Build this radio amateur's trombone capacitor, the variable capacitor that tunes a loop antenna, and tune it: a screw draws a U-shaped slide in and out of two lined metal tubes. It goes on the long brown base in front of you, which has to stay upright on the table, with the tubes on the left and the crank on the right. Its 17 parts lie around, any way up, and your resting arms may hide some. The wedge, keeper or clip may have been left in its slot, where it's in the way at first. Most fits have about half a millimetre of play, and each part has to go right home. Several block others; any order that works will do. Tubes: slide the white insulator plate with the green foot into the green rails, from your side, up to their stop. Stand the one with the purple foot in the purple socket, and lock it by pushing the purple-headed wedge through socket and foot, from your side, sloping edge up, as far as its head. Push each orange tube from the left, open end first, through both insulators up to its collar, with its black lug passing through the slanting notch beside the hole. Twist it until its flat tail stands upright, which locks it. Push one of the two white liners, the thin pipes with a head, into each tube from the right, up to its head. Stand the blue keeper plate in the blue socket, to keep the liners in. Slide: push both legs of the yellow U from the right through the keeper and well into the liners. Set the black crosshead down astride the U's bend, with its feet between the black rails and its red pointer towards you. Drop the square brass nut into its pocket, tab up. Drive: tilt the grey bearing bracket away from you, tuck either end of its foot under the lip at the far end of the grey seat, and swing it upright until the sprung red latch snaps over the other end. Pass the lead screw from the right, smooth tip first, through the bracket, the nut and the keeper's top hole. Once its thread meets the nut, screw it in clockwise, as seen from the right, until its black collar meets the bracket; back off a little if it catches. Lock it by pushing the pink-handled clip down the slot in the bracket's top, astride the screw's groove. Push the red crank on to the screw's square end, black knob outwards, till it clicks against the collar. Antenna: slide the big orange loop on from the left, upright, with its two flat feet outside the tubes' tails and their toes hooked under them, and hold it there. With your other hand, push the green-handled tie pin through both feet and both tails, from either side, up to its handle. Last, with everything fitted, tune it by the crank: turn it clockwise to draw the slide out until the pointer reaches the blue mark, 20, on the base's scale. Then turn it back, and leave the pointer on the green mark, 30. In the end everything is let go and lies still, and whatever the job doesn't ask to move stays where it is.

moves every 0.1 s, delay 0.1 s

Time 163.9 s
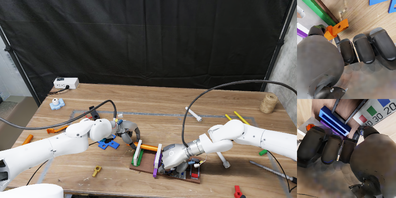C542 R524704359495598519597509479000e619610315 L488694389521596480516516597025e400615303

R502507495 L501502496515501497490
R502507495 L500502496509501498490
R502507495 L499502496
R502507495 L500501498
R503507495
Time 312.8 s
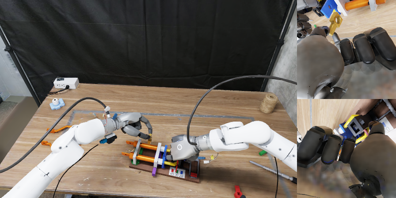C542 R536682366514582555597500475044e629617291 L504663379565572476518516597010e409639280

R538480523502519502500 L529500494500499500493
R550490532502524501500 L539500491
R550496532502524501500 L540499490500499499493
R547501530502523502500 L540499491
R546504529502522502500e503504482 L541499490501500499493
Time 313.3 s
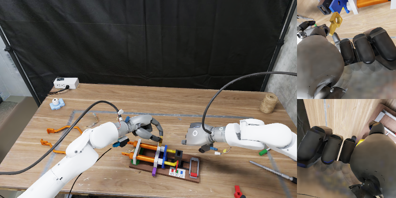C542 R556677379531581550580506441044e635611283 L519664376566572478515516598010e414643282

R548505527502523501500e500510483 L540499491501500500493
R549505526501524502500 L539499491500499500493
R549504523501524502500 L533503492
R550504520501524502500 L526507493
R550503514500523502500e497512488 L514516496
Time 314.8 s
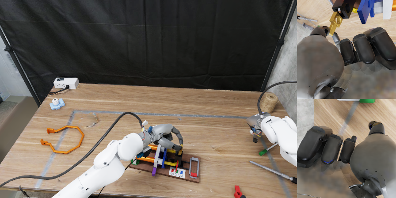C542 R630684396553584492474507404044e630623275 L536671372566572480514515598010e424649284

R546500498500524503505
R542503495500522503505
R541504495499521502500
R545508494499523503500
R549511494500525503500
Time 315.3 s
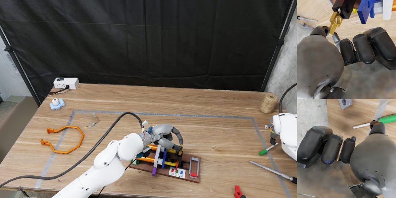C542 R655687392541586469435503424049e626627283 L536671372566572480514515598010e424649284

R550515493499525503500
R546519493499524503500
R527511497500515502500
R508503501500505501500
R500497504
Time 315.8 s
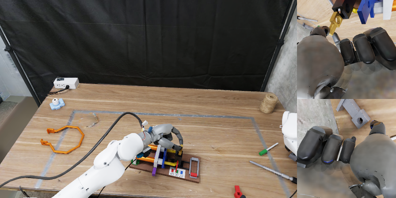C542 R672694388527586457415500447050e622628292 L536671372566572480514515598010e424649284

R500498502
R500498502
R500498501
R500498501
R500498502
R500498502
R500498501
R500498501
R500498501
R500498501
R500498501
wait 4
R504509495 L499500500
R508516490500501500500
R508517487
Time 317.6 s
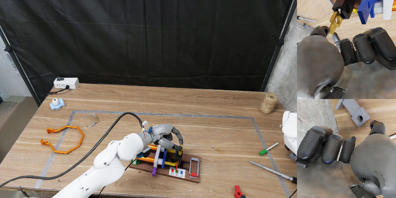C542 R673696387527587458416500446050e621629291 L536671371566572479514515598010e424649284

R506515490 L498500501500501500493
R504513493 L498501501
R504512493 L497501501
R502510494 L498500501
R502507496 L499500500500501500493
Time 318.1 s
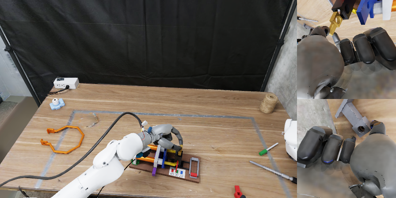C542 R676701384527587458415500447050e621630289 L535671372566572479515515598010e424649284

R501507497 L499500500
R501508497 L498500501
R501509497 L497500501501501500493
R500507497
R500505498500501500485 L498501501
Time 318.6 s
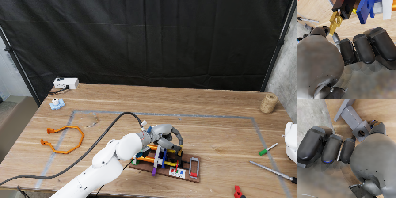C542 R677704382526587458415500447050e621631288 L535671371566572478516514598010e423648284

R500503499500501500485
R499502500500500500475
R499500501501500500483
R499500501501500500490
R500500501500500500490
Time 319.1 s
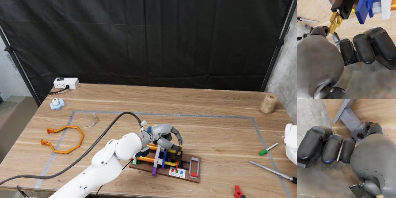C542 R677705382526587458415500447031e621631288 L535671372566572478516514598010e423648284

R500500501500500500490
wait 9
L500501500
L500502500
L500504500
L500504500
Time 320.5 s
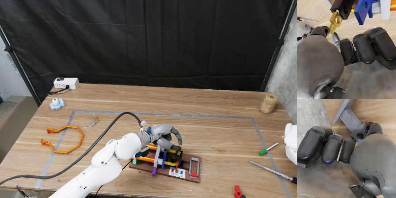C542 R677705382526587458415500447031e621631288 L535672372566572479516514598010e423648284

L501505500
L501504500
L501503499
hold
hold
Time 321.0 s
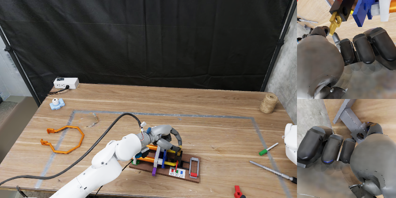C542 R677705382526587458415500447031e621631287 L535673372566572479517514598010e423648283

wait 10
R499486499 L500504500
R499471499 L500508500
R493460500501498502490 L500510500
R486457500502496505490 L499511500
R473459498503493508490 L498512499499500501514
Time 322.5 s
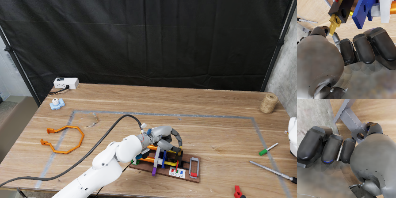C542 R672693382523588459416497445031e625628284 L536675372567572479517513598010e423649283

R466460497504491509490 L498512498
R459472497504489511490 L498509498498500501514
R456483496504488512490e513486477 L499502499500500500506
R453497494504488513490e510491476 L498500500500500500509
R453504494504488512490 L498499500500500500507
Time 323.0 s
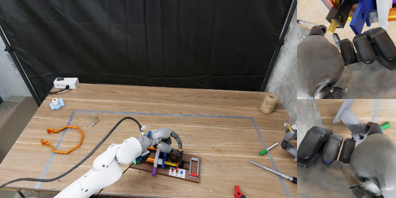C542 R653682382512594468428486432031e630624274 L535678372566572478517514598022e423649283

R448507492504488515490 L493493502
R445506492505489517490 L488488503
R448499492506491517490 L479489506502501500505
R449496491506493517490 L474492507504501499505
R449492491506494517490 L468501507506502499510
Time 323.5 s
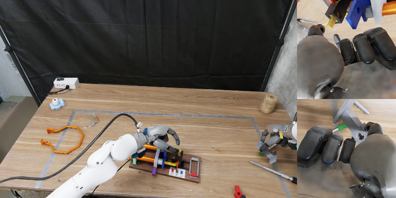C542 R623684379488597479449476417031e628629263 L529673373566572479519512598030e420647282

R448490490507494518490e490513479 L466508506507503498509
R447489490507495518490e489513479 L464512506507503498512
R449489489506495518490 L464513506507502498509
R450488490506496518490 L476509504504501499505
R453486491506498518490 L489506502
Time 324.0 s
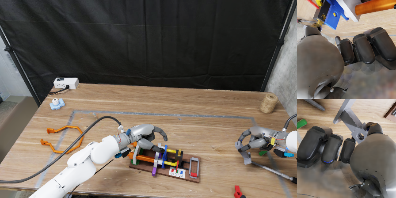C542 R597678376460591488466473410031e620637254 L515677376569571484524499597044e413643279

R452482490506500520490 L498500501
R450479489506501522490
R454479489505502522490
R458480490505503521490
R459491490504505521490
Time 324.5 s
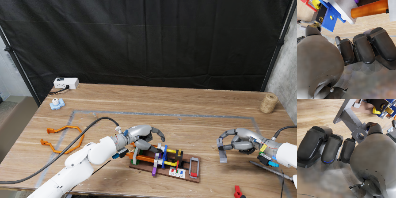C542 R573669372430571498474472408031e607646245 L515677376569571484524499597044e413642279

R458501489504505522490
R460521488503503520490
R465534490502503518490e471508485
R477541492500502512490e482505494
R486541494499501507490
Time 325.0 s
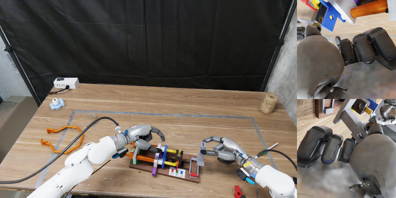C542 R556678369412546508477471407031e593651238 L515677376569571484524499597044e413642279

R495524498
R498508499
R499498500
R500498501
hold
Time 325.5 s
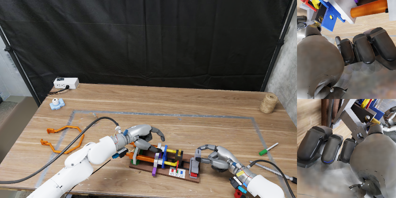C542 R555684369411544508477470408031e590652238 L515677376569571484524499597044e413642279

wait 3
L504505499
L507509498
R500500500500499499490 L509510498
L507505498
L506503499
L506504499
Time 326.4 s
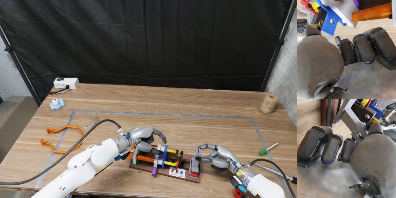C542 R555684369411545508477470407031e591652239 L517680375569571484524499597044e414643279

L506506499
L506506499
L507505499
R500501500 L505503499500500500486
L503501499500500500486
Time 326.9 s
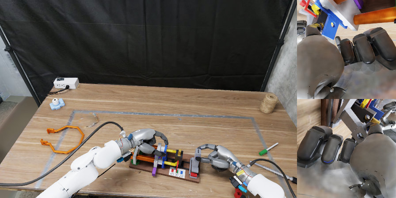C542 R555684369411545508477470407031e591652239 L519682375569571484524499597040e416645279

L501500500500500500477
L501500500500500500485
L502500500500500500490
L502500500500500500490
L501500500500500500491
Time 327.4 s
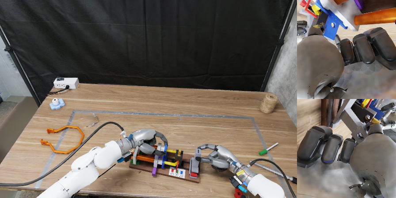C542 R555684369411545508477470407031e591652239 L519682375569571484524500597028e416645279

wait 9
R499501501
R499502501
R499503501
R500503501
R500504500
R500504501
R500505501
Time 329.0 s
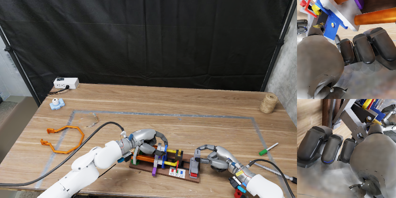C542 R555685369411545507477470407031e591652240 L520682375569571484524500597028e416645279

R500506500
R500503500
hold
hold
hold
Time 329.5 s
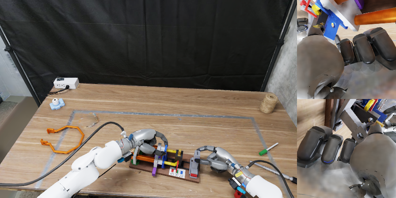C542 R555687369411545507477470407031e591653240 L520682375569571484524500597028e416645279

R501500503
R501501505
R501501506
R501501506501499500490
R500501501505499499490
R499502496509500498490
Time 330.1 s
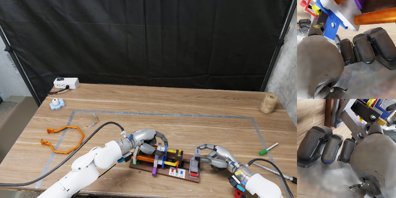C542 R555687371411545508478472407031e590653242 L520682375569571484524500597028e416645279

R499503494511500498490
R499504494511500498490
R499504495510500498490
R500504495510501499490
R500504495509501499490
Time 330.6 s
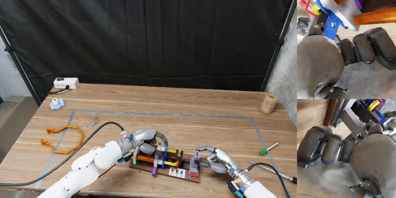C542 R555688368413547517477493403031e589654243 L520682375569571484524500597028e416645279

R499504495509500499490
R499505497506500499490
R500505498503500499490
R500504499
R500504499
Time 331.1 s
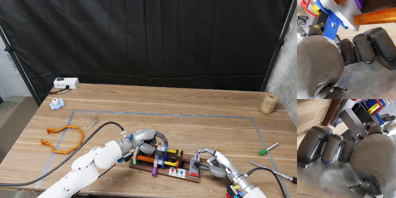C542 R554689367414547522477503403031e588654244 L520682375569571484524500597028e416645279

R500503499
R500503499
R500503499
R500503499
R500503499
R500503500
R500502500
R500500501498501500490
R500498501497501500490
R500497501497501501490
R500497501
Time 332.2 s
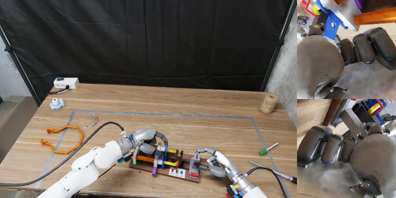C542 R554689367415548521476500403031e588654243 L520682375569571484524500597028e416645279

R500498501
R500498501
R500498501
R500498501
R500498501
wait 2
R500500500501500500490
R500502499503500499490
R500501498 L501500498
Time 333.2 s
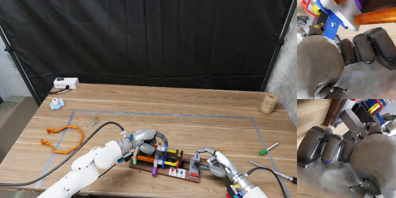C542 R554689367415547522476501403031e588654243 L520682375569571484524500597028e416645279

R501501497501499500490 L501500496500498500490
R501501496 L501500494
R501501495500498500490 L501500492
R502501495500497499490 L502500492500499500490
R502501495 L502501492
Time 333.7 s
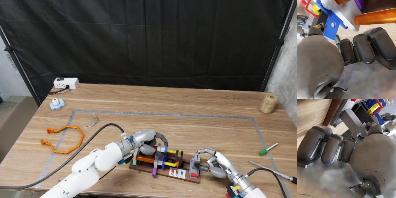C542 R555689366414547521478502403031e589654243 L520682373569571486521499598028e416645277

R501501497 L501501494
R501501498 L501501496
R501501498 L501501497
R501501498 L501501497
R501501498 L501501497
R501501498 L501501497
R500501498 L501501497
L501501497
L500500498
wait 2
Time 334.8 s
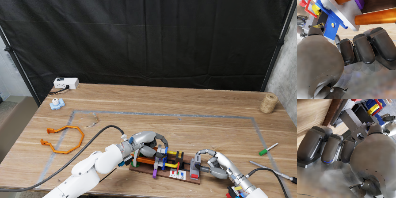C542 R555689365414547520479502402031e589654243 L520682372569571486521499598028e415645275

hold
R500501499500500500505 L500500500
L500500501
R500500499500500500518
R500500499500500500518
R501500499500500500515
R502498500500500500507
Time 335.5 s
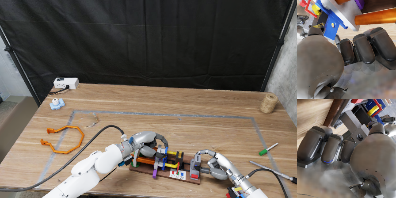C542 R555689364414547519479502402045e590653243 L520682372569571486521499598028e415645275

R508489500
R513480501
R521475501
R525475500500501499500
R532487499499503496500
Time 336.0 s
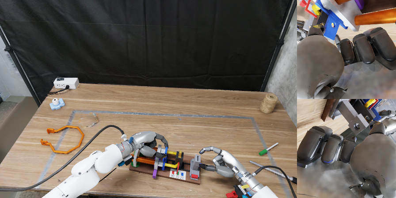C542 R561681363414548519479501402047e593651240 L520682372569571486521499598028e415645276

R536496498498504494500
R539502497497504493500
R540502498498504493500
R540502498498504493500
R540503498497504493500
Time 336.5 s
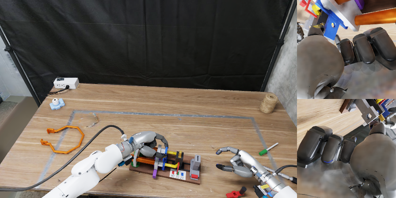C542 R579682361421558521474500403047e600647236 L520682372569571486521499598028e415645276

R526502499498503496500
R526501499499503496500
R531503498498503495500
R540503498497504493500e517488496
R527501500498503496500e512491497
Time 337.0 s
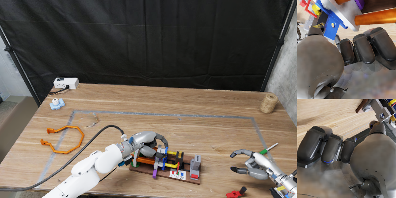C542 R594684359428566522469498405047e605644234 L520682372569571486521499598028e415645276

R526502499499503496500
R531504498498504494500
R540503498498505493500
R527500500499503496500
R527502500499503496500
